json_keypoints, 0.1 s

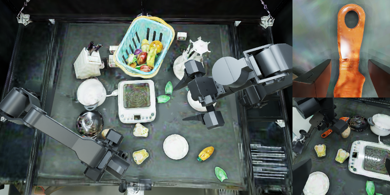R -86 -123 306, -18 72 -67, 97 25 1, 86. L -214 135 21, 1 2 -100, -87 49 0, 42. Camera -241 -23 878, 29 0 -96, -2 -100 -1
{"right": {"points": [-64.6, -209.6, 386.3, -137.0, -136.4, 305.0, -34.5, -110.1, 306.4]}, "left": {"points": [-215.6, 133.0, 141.0, -241.0, 150.0, 20.9, -187.2, 119.8, 21.1]}}

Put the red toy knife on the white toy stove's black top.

{"right": {"points": [-64.6, -209.8, 386.2, -137.0, -136.4, 305.1, -34.5, -110.1, 306.5]}, "left": {"points": [-215.5, 133.1, 136.1, -240.8, 150.1, 16.1, -187.2, 120.1, 16.3]}}
